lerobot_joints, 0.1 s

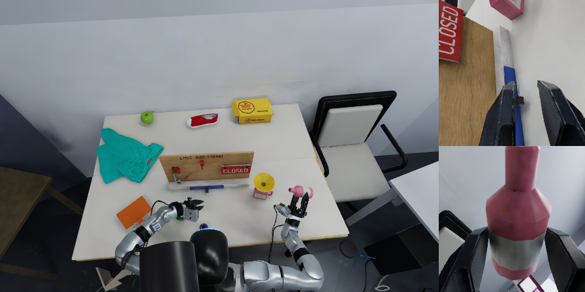R joints 9 -79 12 -13 18 3 -69, 287 -373 225, 81 -36 46, -57 -33 75, 47. L joints -53 72 -52 -16 -16 -6 -25, 299 43 128, 35 -81 -48, -71 10 -70, 19. Camera -82 -23 1177, 55 -2 -84, -5 -100 -1
{"right_j1.pos": 8.8, "right_j2.pos": -79.2, "right_j3.pos": 12.1, "right_j4.pos": -13.2, "right_j5.pos": 18.2, "right_j6.pos": 2.5, "right_j7.pos": -69.3, "right_grip.pos": 59, "left_j1.pos": -53.1, "left_j2.pos": 72.4, "left_j3.pos": -51.6, "left_j4.pos": -15.9, "left_j5.pos": -16.0, "left_j6.pos": -6.3, "left_j7.pos": -25.0, "left_grip.pos": 24}

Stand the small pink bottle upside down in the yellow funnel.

{"right_j1.pos": 6.8, "right_j2.pos": -79.3, "right_j3.pos": 14.3, "right_j4.pos": -11.1, "right_j5.pos": 13.4, "right_j6.pos": 4.9, "right_j7.pos": -70.5, "right_grip.pos": 43, "left_j1.pos": -48.5, "left_j2.pos": 78.2, "left_j3.pos": -49.7, "left_j4.pos": -10.6, "left_j5.pos": -18.2, "left_j6.pos": -18.1, "left_j7.pos": -25.8, "left_grip.pos": 25}
